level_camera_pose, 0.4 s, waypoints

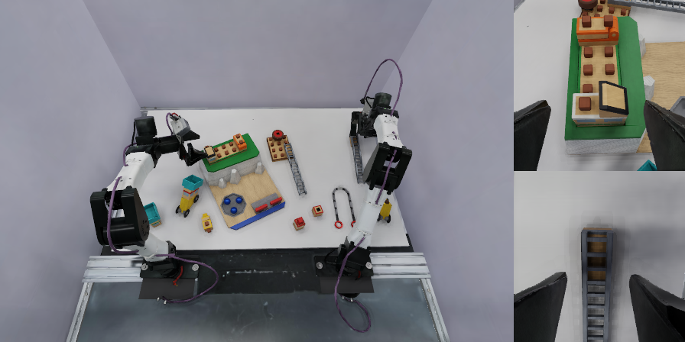R 462 887 723, 2 84 54, 100 1 -4, 56. L -194 750 558, 87 25 43, 44 2 -90, 88. Camera 950, 1 86 51, 100 -1 0
R616722431502584554600501496056 L451688389587525543544502410088

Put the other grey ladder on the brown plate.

R616728431502584554600501496055 L451688389587525543544501410087
